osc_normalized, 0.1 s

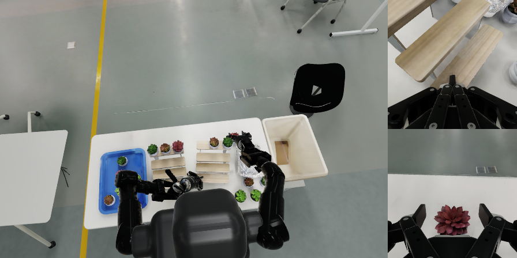R 555 -264 103, 72 8 -69, 11 -99 0, 82. L 286 -32 69, 36 -54 -76, -83 -56 1, 0. Camera 24 4 1356, 41 0 -91, -4 -100 -1

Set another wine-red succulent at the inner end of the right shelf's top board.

[0.000, 0.001, -0.010, 0.000, -0.004, -0.003, -0.86, 0.000, 0.000, 0.000, 0.000, 0.000, 0.000, 1.00]
